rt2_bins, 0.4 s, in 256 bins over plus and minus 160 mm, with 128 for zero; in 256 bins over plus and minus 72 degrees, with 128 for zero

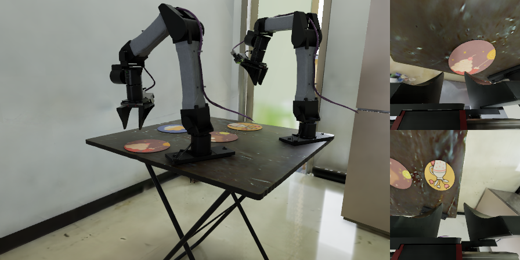R 318 -232 203, 23 13 -96, 49 -87 0, 56. L 241 376 66, 0 -4 -100, -65 -76 4, 56. Camera -736 627 289, 87 -44 -23, -45 -89 1

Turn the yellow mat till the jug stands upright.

0 152 153 57 120 140 161 91 137 101 198 121 117 151 90
